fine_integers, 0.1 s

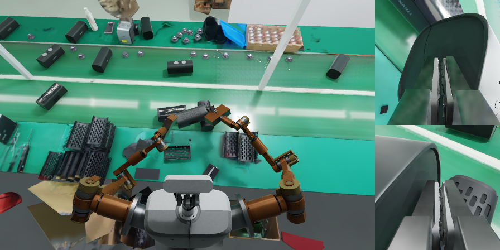R 658 -130 190, 71 56 -42, 62 -79 1, 0. L 557 101 187, 69 -29 -66, 51 -46 73, 1. Camera -94 -7 1410, 46 1 -89, 0 -100 -1
65764,-12957,19047,-22622,-7931,-14443,36,55652,10075,18694,21435,10900,6910,104

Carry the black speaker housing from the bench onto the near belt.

65854,-14007,19458,-22496,-7964,-14415,130,55972,8545,19207,21455,10611,6724,192
